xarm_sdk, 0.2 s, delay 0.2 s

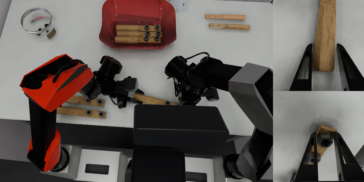R 198 -118 31, -1 0 -100, -98 -18 1, 21. L 227 35 14, -10 -86 -50, -99 12 0, 32. Camera -41 48 800, 35 0 -94, 4 -100 1
right.set_servo_cartesian([198.3, -118.2, 31.3, 179.5, -0.2, -79.7])
right.set_gripper_position(174)
left.set_servo_cartesian([227.3, 34.6, 14.5, 179.9, -59.9, -96.5])
left.set_gripper_position(267)

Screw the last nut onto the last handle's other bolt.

right.set_servo_cartesian([201.0, -119.6, 31.5, 180.0, 0.0, -109.0])
right.set_gripper_position(126)
left.set_servo_cartesian([226.6, 34.6, 14.4, 179.5, -59.9, -96.3])
left.set_gripper_position(262)
